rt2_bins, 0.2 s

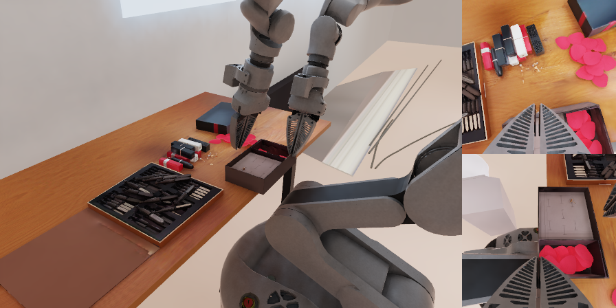R 393 23 49, 2 42 -91, 100 -4 1, 3. L 528 110 75, 24 4 -97, -24 -97 -10, 6. Camera 91 844 516, 46 -74 -49, -85 -53 0

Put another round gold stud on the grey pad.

0 128 128 128 128 128 128 255 110 135 129 128 128 128 249
